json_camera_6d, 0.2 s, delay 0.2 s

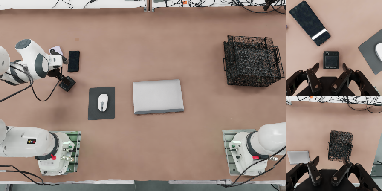R 582 -381 757, 2 37 93, 100 -3 -1, 88. L -494 -89 1065, 9 39 92, 82 50 -29, 88. Camera 1022, -1 -32 -95
{"right": {"position": [0.582, -0.381, 0.757], "rotation": [-0.020, -0.927, 0.375, 1.000, -0.026, -0.011], "gripper": 0.088}, "left": {"position": [-0.494, -0.089, 1.065], "rotation": [0.566, -0.778, 0.273, 0.820, 0.496, -0.287], "gripper": 0.088}}

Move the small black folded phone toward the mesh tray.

{"right": {"position": [0.582, -0.381, 0.757], "rotation": [-0.020, -0.927, 0.375, 1.000, -0.026, -0.011], "gripper": 0.088}, "left": {"position": [-0.492, -0.091, 1.065], "rotation": [0.576, -0.776, 0.257, 0.812, 0.507, -0.289], "gripper": 0.088}}
